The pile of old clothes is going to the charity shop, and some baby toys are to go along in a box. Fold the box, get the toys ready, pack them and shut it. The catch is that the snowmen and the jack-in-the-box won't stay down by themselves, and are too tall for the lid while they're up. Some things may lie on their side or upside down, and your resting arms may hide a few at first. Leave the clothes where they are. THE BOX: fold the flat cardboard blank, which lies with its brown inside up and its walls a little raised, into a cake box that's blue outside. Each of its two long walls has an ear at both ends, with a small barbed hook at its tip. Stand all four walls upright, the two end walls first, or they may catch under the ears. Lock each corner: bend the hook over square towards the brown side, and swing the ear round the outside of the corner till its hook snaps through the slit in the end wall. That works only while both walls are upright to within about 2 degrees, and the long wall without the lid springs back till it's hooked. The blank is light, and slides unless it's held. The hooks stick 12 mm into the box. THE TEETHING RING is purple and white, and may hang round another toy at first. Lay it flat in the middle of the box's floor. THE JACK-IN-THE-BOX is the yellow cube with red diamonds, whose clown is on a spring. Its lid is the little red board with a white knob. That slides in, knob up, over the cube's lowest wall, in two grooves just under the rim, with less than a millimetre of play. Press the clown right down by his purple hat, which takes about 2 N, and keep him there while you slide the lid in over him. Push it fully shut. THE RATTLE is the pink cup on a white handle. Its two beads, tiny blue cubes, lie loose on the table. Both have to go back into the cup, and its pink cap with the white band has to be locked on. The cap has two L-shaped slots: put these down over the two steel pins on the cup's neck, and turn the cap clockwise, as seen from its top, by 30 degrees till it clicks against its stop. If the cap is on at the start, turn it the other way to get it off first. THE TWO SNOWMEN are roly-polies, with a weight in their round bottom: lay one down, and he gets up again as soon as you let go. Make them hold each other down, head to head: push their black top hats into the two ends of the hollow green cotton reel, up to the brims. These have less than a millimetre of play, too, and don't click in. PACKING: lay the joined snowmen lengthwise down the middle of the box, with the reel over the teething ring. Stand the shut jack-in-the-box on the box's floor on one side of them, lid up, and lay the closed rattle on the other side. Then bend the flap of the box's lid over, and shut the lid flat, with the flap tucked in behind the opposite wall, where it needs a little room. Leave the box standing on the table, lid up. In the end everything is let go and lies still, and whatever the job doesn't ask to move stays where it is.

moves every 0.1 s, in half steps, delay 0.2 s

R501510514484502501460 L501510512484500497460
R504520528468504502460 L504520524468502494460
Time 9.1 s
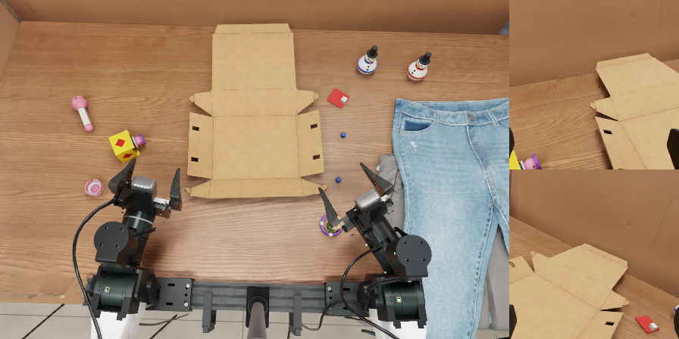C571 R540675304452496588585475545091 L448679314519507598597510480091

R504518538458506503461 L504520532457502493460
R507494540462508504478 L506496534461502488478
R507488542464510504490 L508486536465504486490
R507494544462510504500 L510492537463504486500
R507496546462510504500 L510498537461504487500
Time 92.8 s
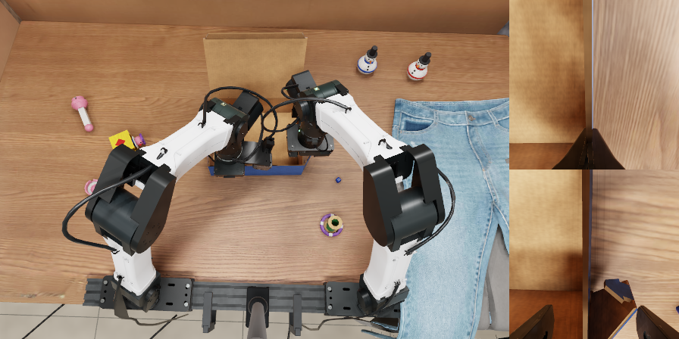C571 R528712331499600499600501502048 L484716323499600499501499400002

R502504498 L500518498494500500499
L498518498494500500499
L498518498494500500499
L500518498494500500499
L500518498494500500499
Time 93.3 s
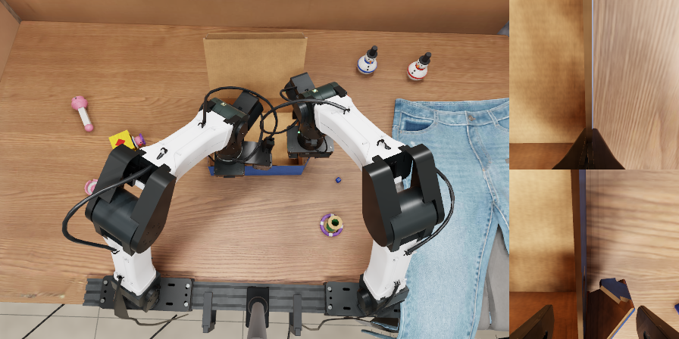C571 R528713330501600500600499500048 L484716323499600499501499400002

L498518498494500500499
R494500500500500500493 L498518498494500500499
R488500501500500500493 L500518498494500500499
R486500501500500500486 L498518498494500500499
R488498501500500502486 L498518498494500500499
R488496503500500504486 L500518498494500500499
R490494503502500504486 L500518498494500500499
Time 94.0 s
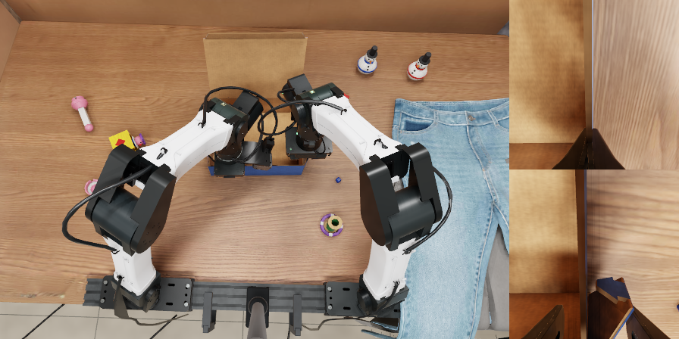C571 R528714330503600499600497500030 L484716323499600499501499400002

R490494503502500504486 L498518498494500500499
R488494503500500504489 L498518498494500500499
R488494501500500506491 L500518498494500500499
R492494501500500504493 L500518498494500500499
R496496502 L498518498494500500499
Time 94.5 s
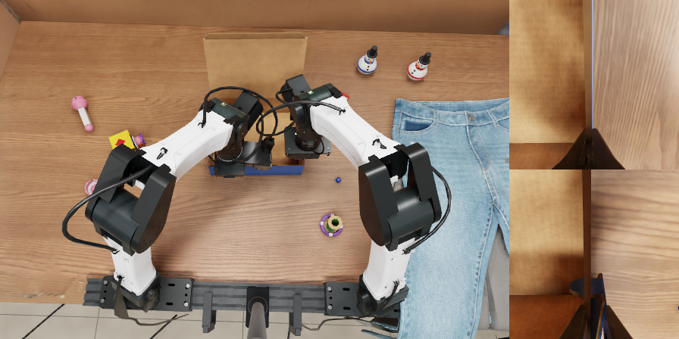C571 R527714330502600500600498500005 L484716323499600499501499400002

R498496502 L498518498494500500499
R498494502 L498518498494500500499
R498496502 L500518498494500500499
R496496504 L500518498494500500499
R500496504500500502540 L498518498494500500499
R504496504500500502540 L498518498494500500499
R508496503502500502522 L500518498494500500499
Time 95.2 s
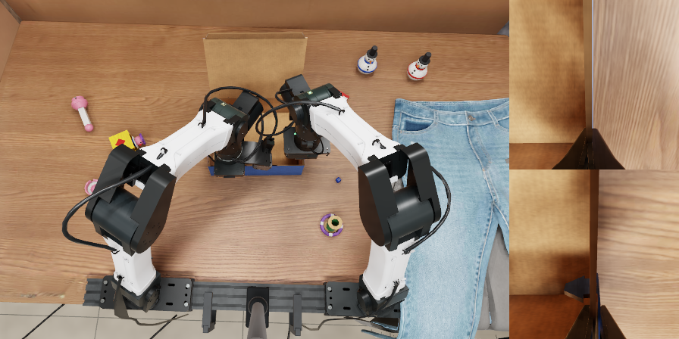C571 R527714330502600500600498500022 L484716323499600499501499400002

R512496505 L500518498494500500499
R512496501 L498518498494500500499
R512496501 L498518498494500500499
R512496501 L500518498494500500499
R512496501 L498518498494500500499
R512496501 L498518498494500500499
R512496501 L498518498494500500499
R512496501 L500518498494500500499
R508496499 L500518498494500500499
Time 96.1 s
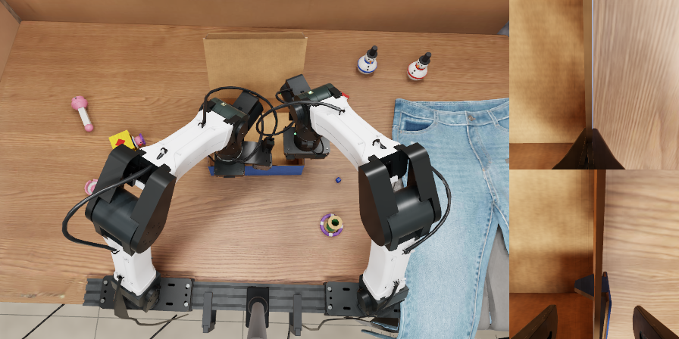C571 R527714330501600499600499500044 L484716323499600499501499400002

R506496498 L500518498494500500499
R504496498 L498518498494500500499
R502496500 L498518498494500500499
L500518498494500500499
L500518498494500500499
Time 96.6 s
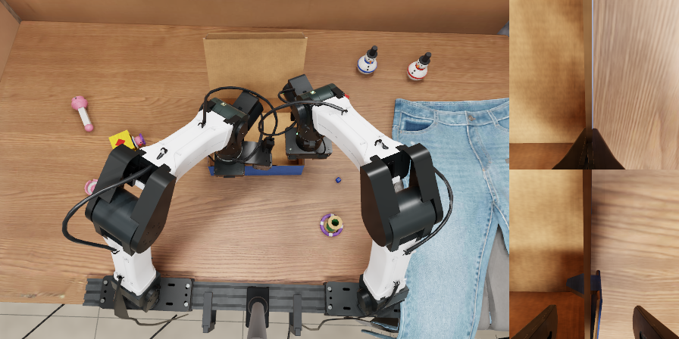C571 R528713330501600499600499501044 L484716323499600499501499400002

L500518498494500500499
L498518498494500500499
R500478502 L498518498494500500499
R500458500 L498518498494500500499
R496438504 L500518498494500500499
R491426519506500502500 L500518498494500500499
R503446550513502509493 L498518498494500500499
R517476573515502515493 L498518498494500500499
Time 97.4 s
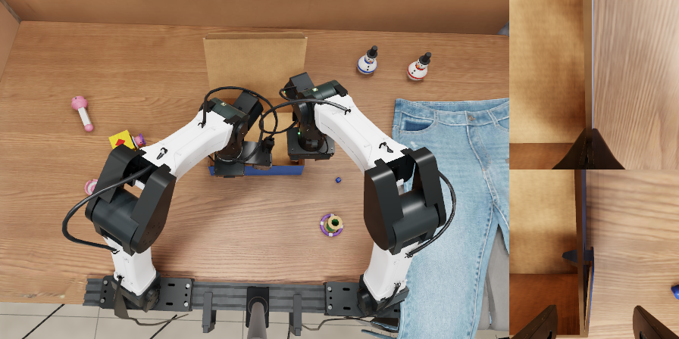C571 R528707328502600497600498501044 L484716323499600499501499400002

R525496575511502515486 L498518498494500500499
R521506579511498519486 L500518498494500500499
R515518579507496522486 L500518498494500500499
R513524571503496520486 L498518498494500500499
R515526575505496522488 L498518498494500500499
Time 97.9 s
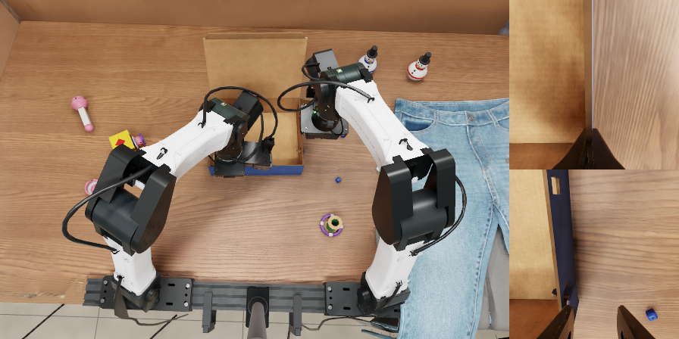C571 R535703342493599508600507497021 L484716323499600499501499400002

R511524577507496522491 L500518498494500500499
R511522573507496522493 L500518498494500500499
R501518550503494516500 L498518498494500500499
R497518542501494516500 L498518498494500500499
R495516542503494514500 L500518498494500500499
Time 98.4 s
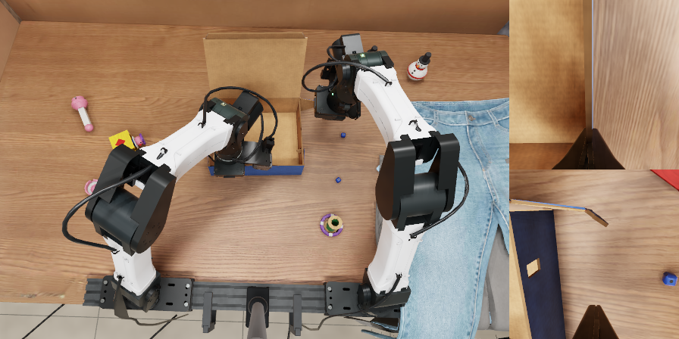C571 R542706355484598514599517497000 L484716323499600499501499400002

R499518544503496514500 L500518498494500500499
R501520540501498512500 L498518498494500500499
R498518534501498512500 L498518498494500500499
R494518530501498512500 L498518498494500500499
R494518528501498510500 L500518498494500500499
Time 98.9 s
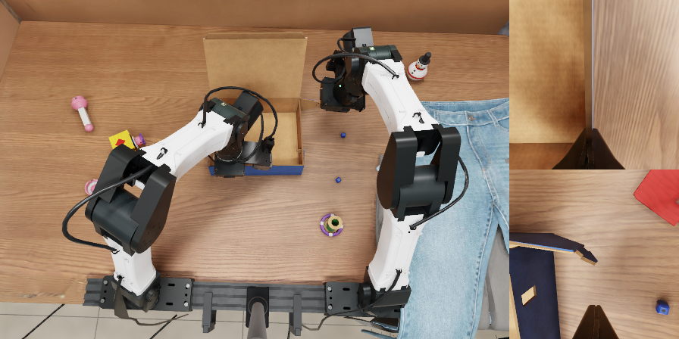C571 R544706360479596517598522498000 L484716323499600499501499400002

R494518530501498510500 L500518498494500500499
R496518530501498510500 L498518498494500500499
R494518526501498510500 L498518498494500500499
R491516521499498508500 L500518498494500500499
R489516515498496506500 L500518498494500500499
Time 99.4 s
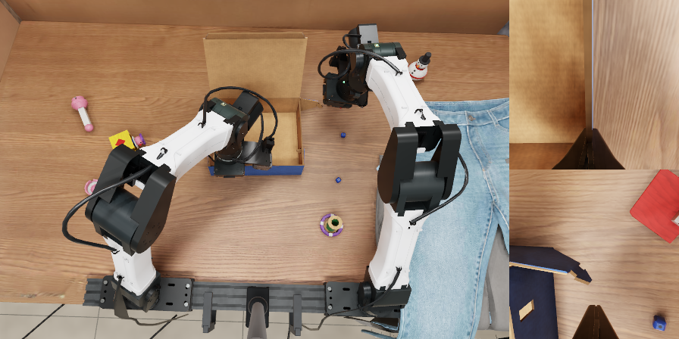C571 R545707364476595519597525498000 L484716323499600499501499400002

R489516513498496506500 L500518498494500500499
R489516511496498506500 L498518498494500500499
R489518511496498504500 L498518498494500500499
R492516507 L498518498494500500499
R494508502 L500518498494500500499
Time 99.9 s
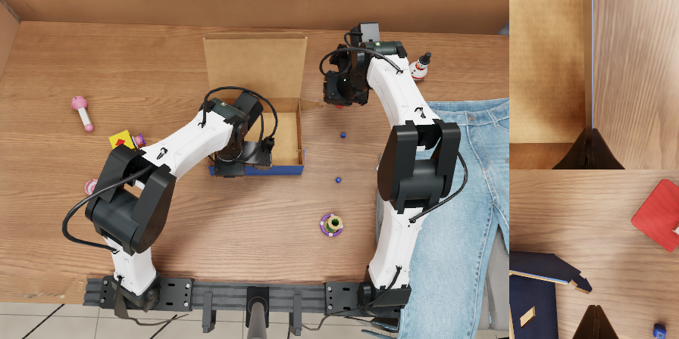C571 R545707365474595519596526499000 L484716323499600499501499400002

R496500502 L500518498494500500499
R496498502 L498518498494500500499
L498518498494500500499
L498518498494500500499
L500518498494500500499
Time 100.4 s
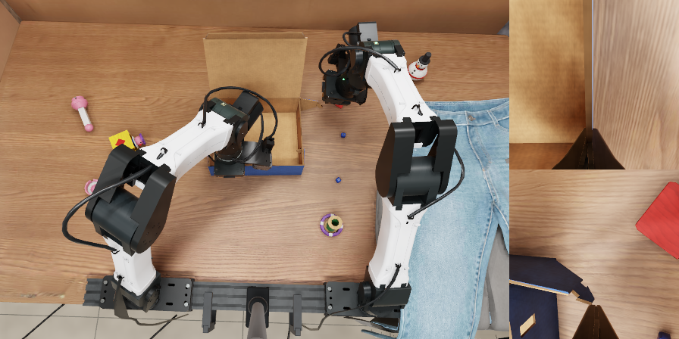C571 R544709366473595518596528499000 L484716323499600499501499400002

L500518498494500500499
L498518498494500500499
L498518498494500500499
R500520498 L498518498494500500499
R500540496 L500518498494500500499
R501558492 L500518498494500500499
R501576478492502501500 L498518498494500500499
R501560478492502501500 L498518498494500500499
R501538478492502501500 L500518498494500500499
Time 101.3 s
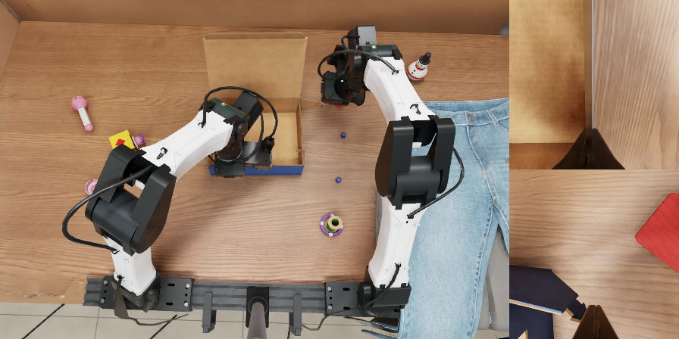C571 R544714368473594521596528500000 L484716323499600499501499400002

R501520484 L500518498494500500499
R501514488 L498518498494500500499
R499514486 L498518498494500500499
R499514486 L498518498494500500499
R491510487496512500500 L498518498494500500499
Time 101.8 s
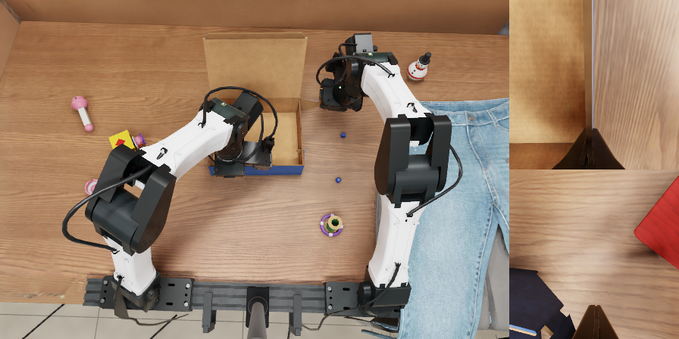C571 R544718367473594519596528499000 L484716323499600499501499400002

R483502489498522500500 L500518498494500500499
R477496491500530500500 L500518498494500500499
R472484494502536498500 L498518498494500500499
R472472502504540498500 L498518498494500500499
R476462508506544496500 L498518498494500500499
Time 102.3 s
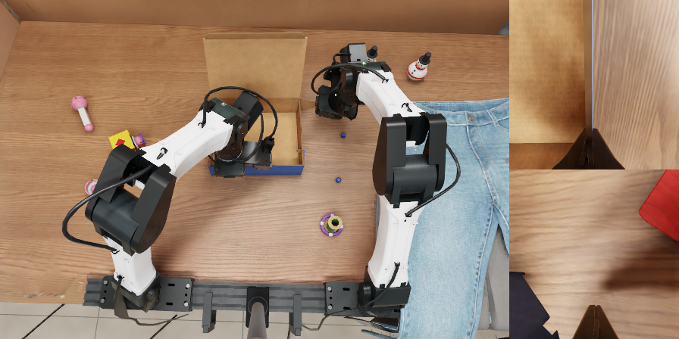C571 R542723364473595518595529490000 L484716323499600499501499400002

R487460511506534496500 L500518498494500500499
R495462508506522498500 L500518498494500500499
R495462508508512497500 L498518498494500500499
R495462508510506497500 L498518498494500500499
R516458505510504497500 L500518498494500500499
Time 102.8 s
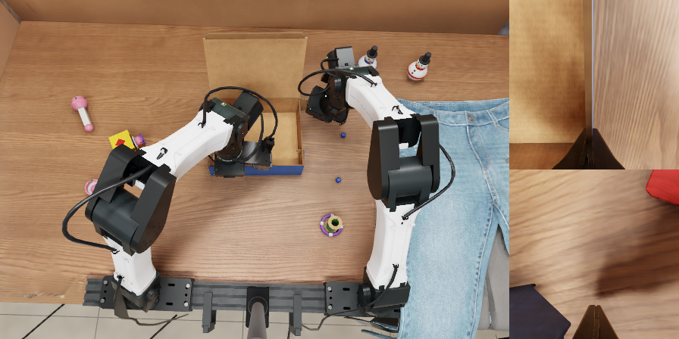C571 R538724363478595520592527471000 L484716323499600499501499400002

R538456502510502497500 L500518498494500500499
R539458517510488497500 L498518498494500500499
R532468530506474498500 L498518498494500500499
R521470547508460497500 L500518498494500500499
R508478564510450501500 L500518498494500500499
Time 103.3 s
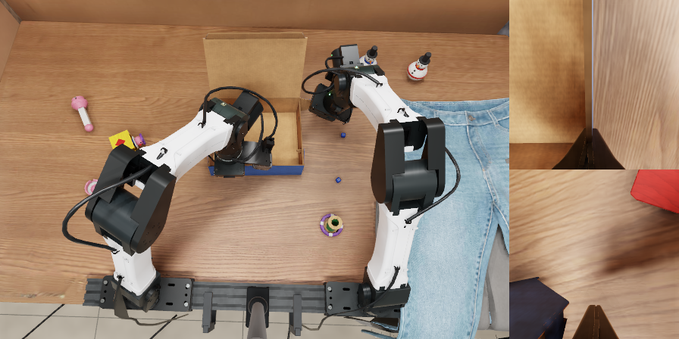C571 R542719363479596520592526473000 L484716323499600499501499400002

R502496554504448502500 L498518498494500500499
R499502550504450502500 L498518498494500500499
R482502537506464502500 L498518498494500500499
R467500524508476501500 L500518498494500500499
R462500508504488502500 L500518498494500500499
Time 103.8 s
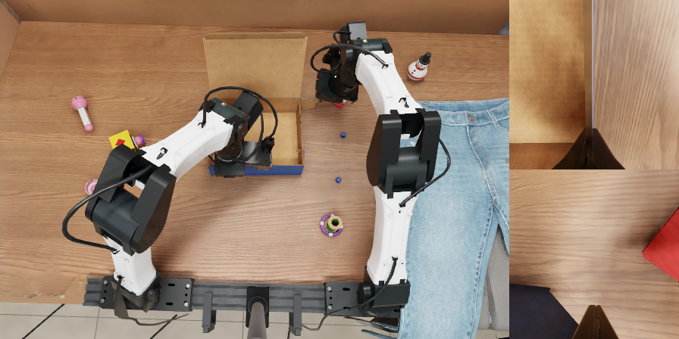C571 R542716372474595516596527497000 L484716323499600499501499400002

R458502501502492502500 L498518498494500500499
R471502486500494502500 L498518498494500500499
R490502471 L500518498494500500499
R499500454 L500518498494500500499
R499482454 L498518498494500500499
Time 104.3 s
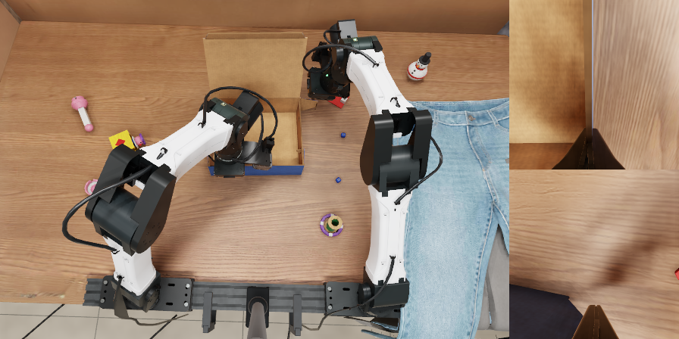C571 R537718372472595515596527504000 L484716323499600499501499400002

R489472459 L498518498494500500499
R479472461506500502500 L500518498494500500499
R468474464 L500518498494500500499
R460476467 L498518498494500500499
R471478480 L498518498494500500499
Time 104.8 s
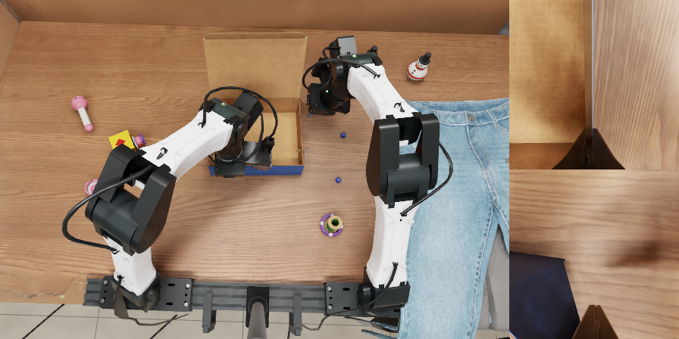C571 R535718362472595514596528504000 L484716323499600499501499400002

R483480491 L500518498494500500499
R500464498508502499500 L500518498494500500499
R510446499514502497500 L498518498494500500499
R508434503527504490500 L498518498494500500499
R507432510541508485500 L500518498494500500499
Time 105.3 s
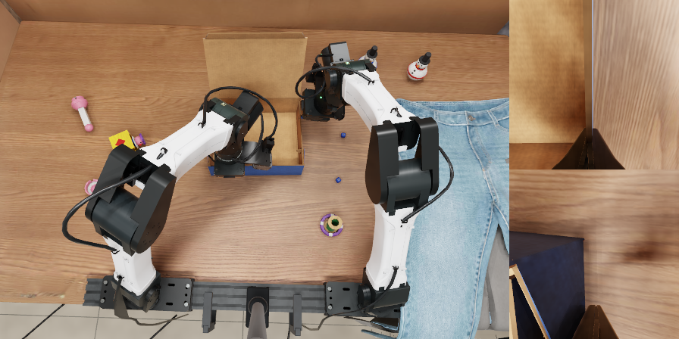C571 R533717359473595515596527504000 L484716323499600499501499400002

R504438504545510479500 L500518498494500500499
R504446498543514477500 L498518498494500500499
R504464496540516475540 L498518498494500500499
R504476498540518475540 L498518498494500500499
R504488498540518473528 L500518498494500500499
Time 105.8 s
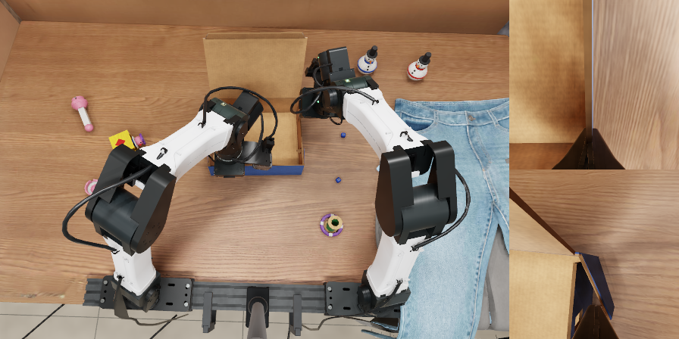C571 R531706361479588542598519508010 L484716323499600499501499400002

R502492498540520473509 L500518498494500500499
R506500502536520476500 L500518498494500500499
R510506507531520478500 L498518498494500500499
R519512509519516483500 L498518498494500500499
R521516511509514487500 L498518498494500500499
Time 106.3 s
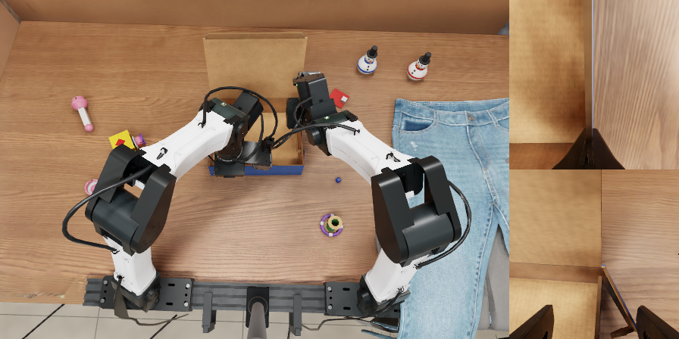C571 R526706362493573568600504505048 L484716323499600499501499400002

R519524509501510492500 L500518498494500500499
R514532507497508492500 L500518498494500500499
R512534505496506494500 L498518498494500500499
R512530507498506494500 L498518498494500500499
R511526509500506496500 L498518498494500500499
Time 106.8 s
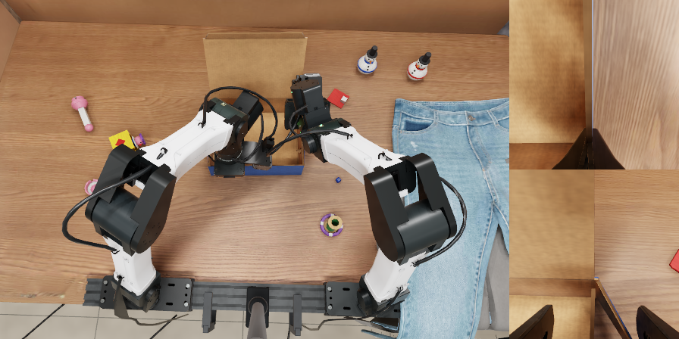C571 R527708363498570572600501502048 L484716323499600499501499400002

R510522507500506496500 L500518498494500500499
R512518505498506494500 L500518498494500500499
R514514503498506494500 L500518498494500500499
R512512503500506496500 L498518498494500500499
R512512503500506496500 L498518498494500500499
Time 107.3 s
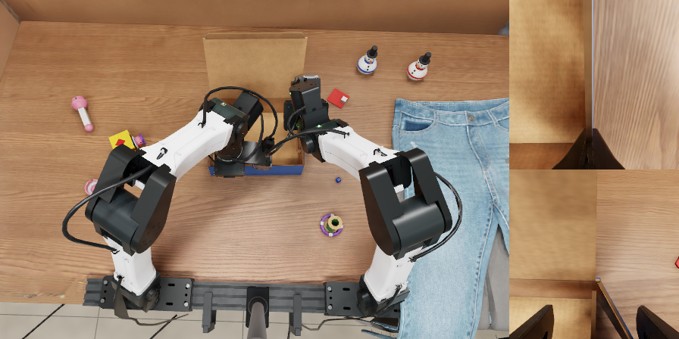C571 R527710364498570572600501502048 L484716323499600499501499400002

R512512503498506496500 L498518498494500500499
R512512503498504496500 L500518498494500500499
R508506503 L500518498494500500499
R504500502 L500518498494500500499
L498518498494500500499
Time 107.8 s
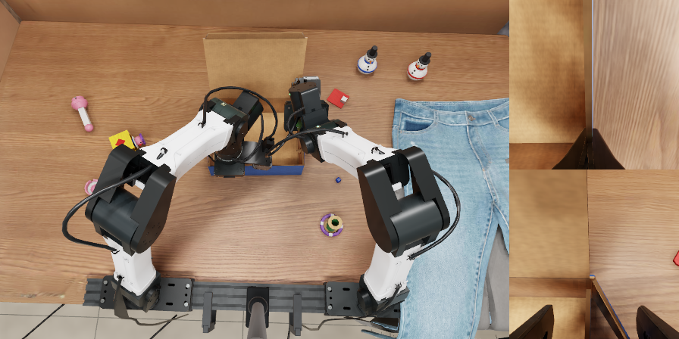C571 R528712364500570571600499501048 L484717323499600499501499400002

L498518498494500500499
L498518498494500500499
L500518498494500500499
L500518498494500500499
L498518498494500500499
R498498502 L498518498494500500499
L500518498494500500499
R498496502 L500518498494500500499
R498498502500500500491 L498518498494500500499
R498496502502500500491 L498518498494500500499
R494496498502500500483 L500518498494500500499
R490496495502500502487 L500518498494500500499
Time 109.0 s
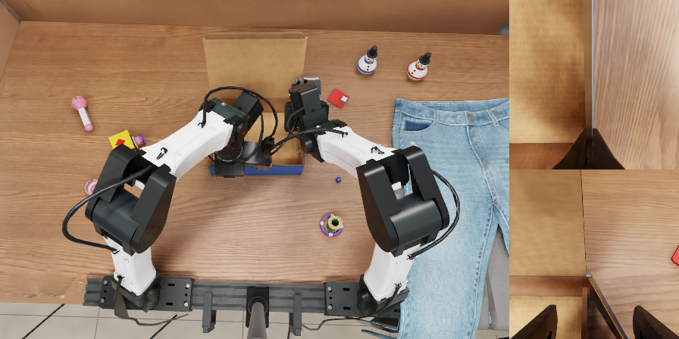C571 R528712364501571571600499500042 L484717323499600499501499400002

R492496495502500502489 L498518498494500500499
R489498491500500502495 L498518498494500500499
R489498489500500502492 L498518498494500500499
R489496489500500502493 L500518498494500500499
R489496487500498502492 L500518498494500500499
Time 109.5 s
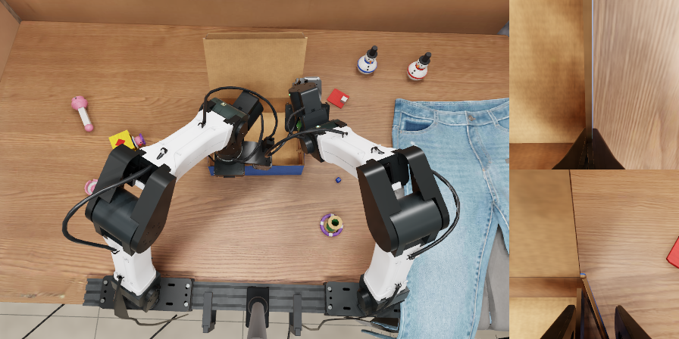C571 R529712364502570571600498499022 L484717323499600499501499400002

R491496485500498502495 L498518498494500500499
R493496484 L498518498494500500499
R493496482 L498518498494500500499
R493496482 L500518498494500500499
R495496482 L500518498494500500499
R495496482 L498518498494500500499
R495496482 L498518498494500500499
R495496482 L500518498494500500499
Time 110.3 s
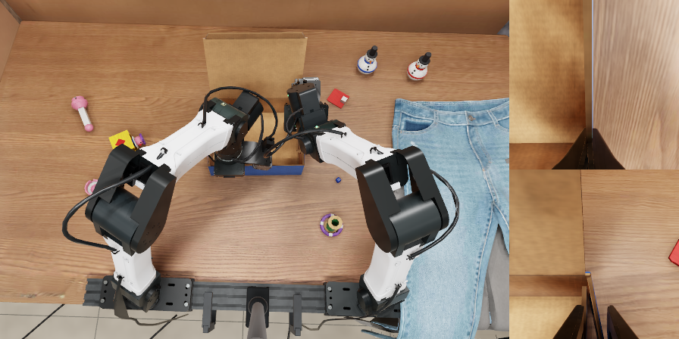C571 R528712364502570571600498499014 L484717323499600499501499400002

R493496488 L500518498494498500499
R492496495 L500518498494498500499
R492498497 L498518498494498500499
R492498497 L498518498494498500499
R492498499 L498518498494498500499
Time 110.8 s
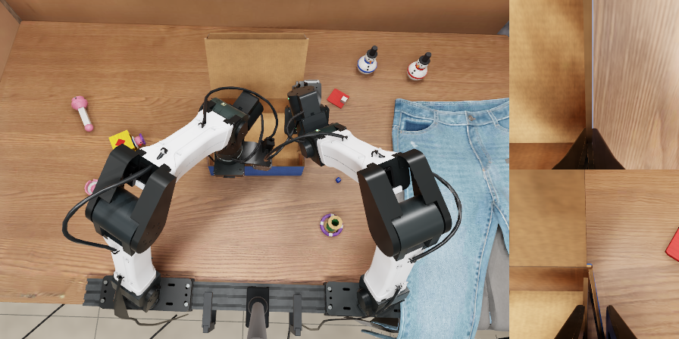C571 R529712362503570571600498498013 L484717323499600499500499400002

R494498498 L500518498494498500499
R494498500 L500518498494498500499
R494498500 L498518498494498500499
R494498500 L498518498494498500499
R494498500 L500518498494498500499
R494498500 L500518498494498500499
R496498500 L498518498494498500499
R496498500 L498518498494498500499
R496498500 L498518498494498500499
R496498500 L500518498494498500499
R496498502 L500518498494498500499
L498518498494498500499
L498518498494498500499
L500518498494498500499
L500518498494498500499
R496500502501500510500 L498518498494498500499
R496500502501500516500 L498518498494498500499
R498502500501500522500 L500518498494498500499
R498504500502500526500 L500518498494498500499
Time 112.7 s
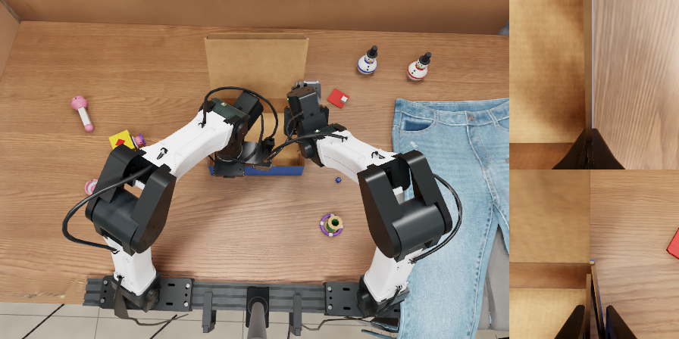C571 R528712361501570571600500499013 L484717323499600499500499400002

R498504500500500528500 L498518498494498500499
R498506500498500528500 L498518498494498498499
R498506500497500522500 L498518498494498500499
R498506500499498514500 L500518498494498500499
R498506500499498508500 L500518498494498498499
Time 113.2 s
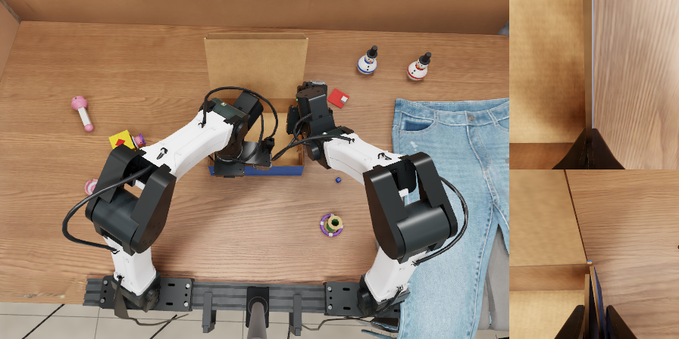C571 R528712361493569572599512498013 L484717323499600499500499400002

R498506500498498506500 L500518498494498498499
R500506500 L500518498494498500499
R500506500 L500518498494498500499
R500506500 L500518498494498498499
R500506498 L500518498494498498499
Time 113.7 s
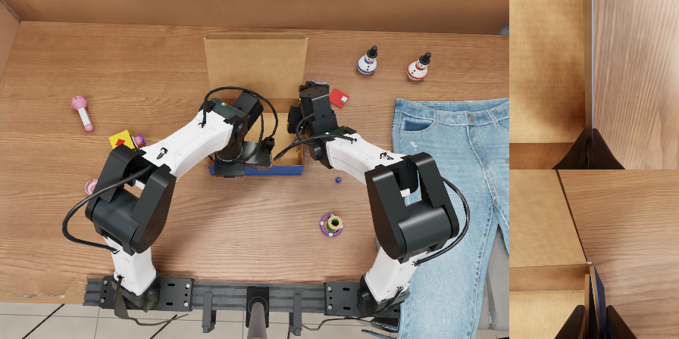C571 R528711362490569572599516499013 L484717323499600499500499400002

R500506498 L500518498494500498499
R500506498 L500518498494500498499
R500506498 L500518498494500498499
R502506498 L500518496492500499499
R510506499 L500518498492500499499
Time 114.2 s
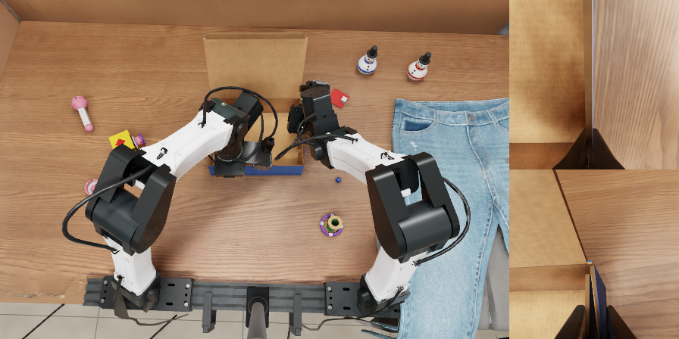C571 R527711362487569572598518500013 L483717323499600499500499400002

R508506499 L500518498494500498499
R508506499 L500518498494500498499
R508506499500504496518 L500518498492500499499
R508506499500504496518 L500518498492500499499
R512504503500506496509 L500518498494500498499
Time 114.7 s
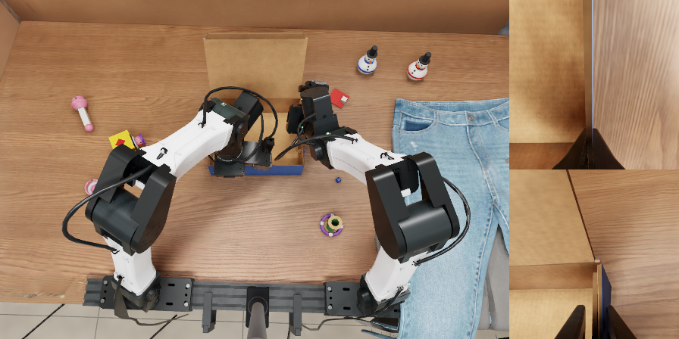C571 R526712361486569571598519501017 L483717323499600499500499400002

R518502505502506496500 L500518498494500498499
R516502505502506496500 L500518498494500498499
R514502505500506496500 L500518496492500499499
R514496497500504496510 L500518496492500499499
R511490491500504498510 L500518498494500498499
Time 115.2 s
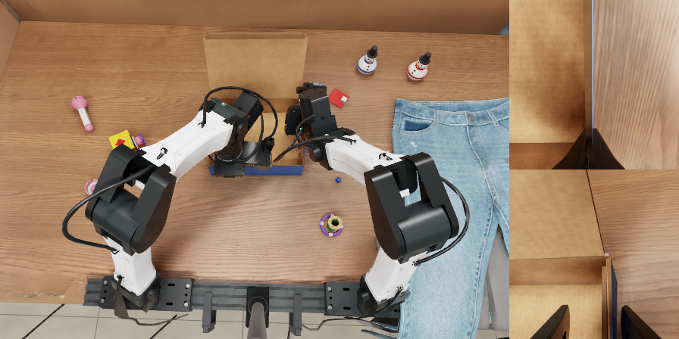C571 R525712361486569571598519501030 L483717323499600499500499400002

R507484486500502498505 L500518498494500498499
R505474484 L500518498494500498499
R503468492 L500518496492500499499
R504470498506502502500 L500518498494500500499
R504480498 L500518498494500498499
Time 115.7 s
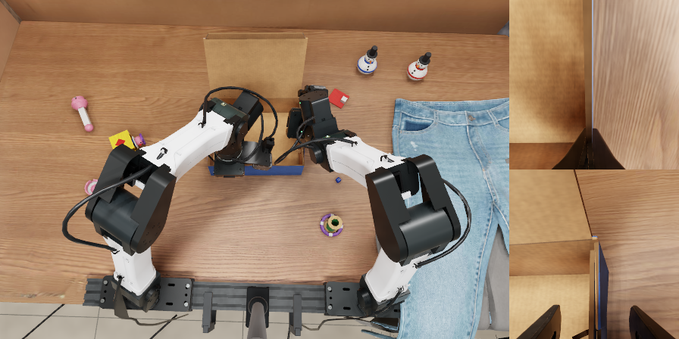C571 R527712359487570570598518500040 L483717323499600499500499400002

R502484498 L500518498494500498499
R502482500 L500518498494500498499
R502480502 L500518498492500499499
R502482502 L500518498492500499499
R502490500 L500518498494500498499
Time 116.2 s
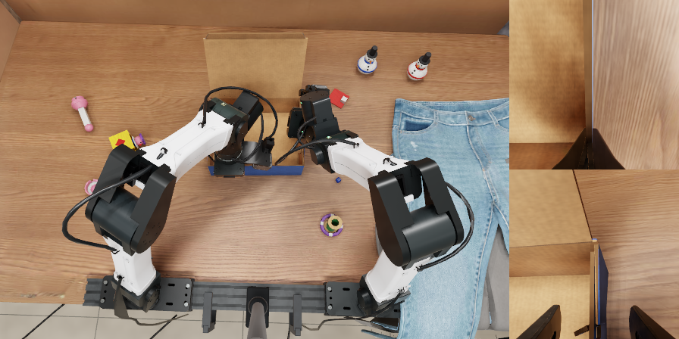C571 R527710358487569571598518500040 L483717323499600499500499400002

L500518498494500498499
L500518498494500498499
L500518498494500498499
L500518496492500499499
L500518496492500501499
R499500492491500489491 L500518498494500498499
R501500484483498479491 L500518498494500498499
R493486492482498475489 L500518498494500498499
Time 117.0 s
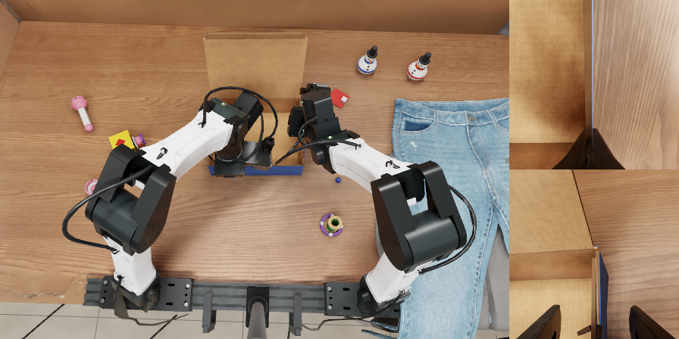C571 R528710357488570570598518499038 L483717323499600499500499400002

R487466511488494475493 L500518498492500499499
R485474515497494480500 L500518496492500499499
R489490513501494486500 L500518498494500498499
R491506509499496490500 L500518498494500498499
R490510507499496492500 L500518496494500498499
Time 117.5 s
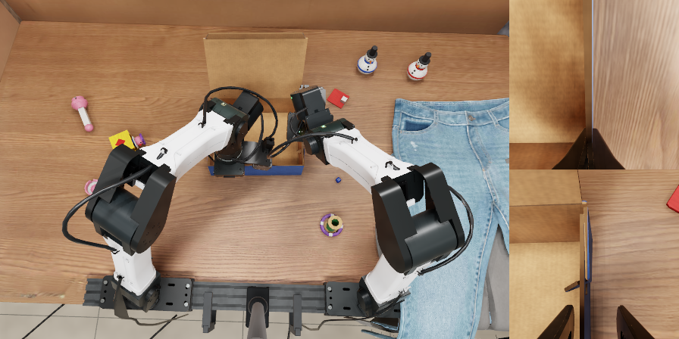C571 R528710352500581558600502497025 L483717323499600499500499400002

R490514507502496494500 L500518498494500498499
R490520507502496496500 L500518498494500498499
R492526503 L500518496492500499499
R494534494496496496500 L500518498494500500499
R494532494494496494500 L500518498494500498499
